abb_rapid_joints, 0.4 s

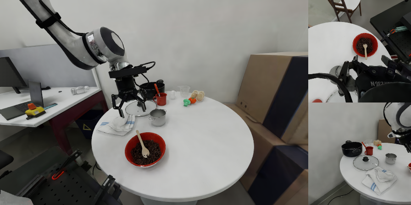R joints 21 8 -19 -140 -28 126 -33, 402 -68 161, -27 -42 -86, -84 54 0, 84. Camera 133 -346 399, 75 49 -44, 51 -86 -7
MoveAbsJ [20.8,8.3,-18.7,-140.0,-28.4,126.5,-33.5], vmax, fine, tool0;
g_MoveTo 84.1;

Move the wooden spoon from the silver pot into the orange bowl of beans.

Stop;
